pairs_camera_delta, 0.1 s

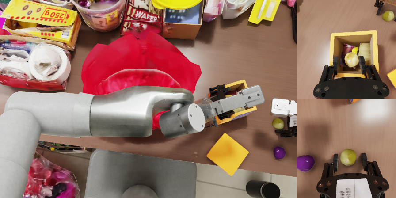R 398 70 870, -29 17 94, 17 -96 22, 47. L 220 -1 804, 61 -19 77, 33 94 -2, 42. Camera 865, 2 -23 -97

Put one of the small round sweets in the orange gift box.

R: position x=+0 y=+2 z=+1 rotation rx=-0.3 ry=+0.0 rz=+0.1 grip=-1 | L: position x=+0 y=+0 z=+0 rotation rx=+0.1 ry=+0.0 rz=+0.0 grip=-1
